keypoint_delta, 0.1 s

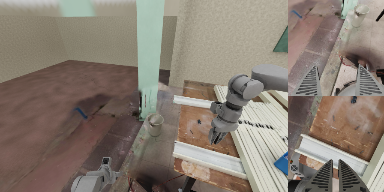R 368 535 382, 0 100 0, 100 0 9, 17. L -206 858 371, 1 87 48, 100 -1 1, 119. Base. Camera 670, 0 54 84, 100 0 0

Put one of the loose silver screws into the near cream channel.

R500500503505501501496501500 L500500500
